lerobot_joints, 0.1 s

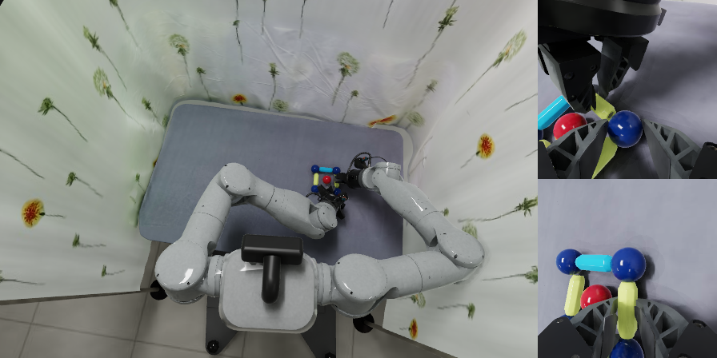R joints -26 -16 -3 -98 119 39 -9, 393 -249 22, 23 45 -86, 3 -89 -46, 19. L joints 19 -101 29 -86 -101 12 63, 346 -248 21, 62 -39 -68, -71 -65 -27, 34. Camera -5 8 1216, 31 1 -95, 7 -100 1
{"right_j1.pos": -26.4, "right_j2.pos": -15.8, "right_j3.pos": -3.2, "right_j4.pos": -98.2, "right_j5.pos": 119.1, "right_j6.pos": 38.9, "right_j7.pos": -8.6, "right_grip.pos": 24, "left_j1.pos": 19.4, "left_j2.pos": -101.3, "left_j3.pos": 28.7, "left_j4.pos": -86.3, "left_j5.pos": -101.4, "left_j6.pos": 11.8, "left_j7.pos": 63.0, "left_grip.pos": 43}

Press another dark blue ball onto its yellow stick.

{"right_j1.pos": -26.4, "right_j2.pos": -15.8, "right_j3.pos": -3.2, "right_j4.pos": -98.2, "right_j5.pos": 119.1, "right_j6.pos": 38.9, "right_j7.pos": -8.6, "right_grip.pos": 7, "left_j1.pos": 20.2, "left_j2.pos": -102.1, "left_j3.pos": 28.1, "left_j4.pos": -85.0, "left_j5.pos": -102.2, "left_j6.pos": 11.5, "left_j7.pos": 64.6, "left_grip.pos": 28}
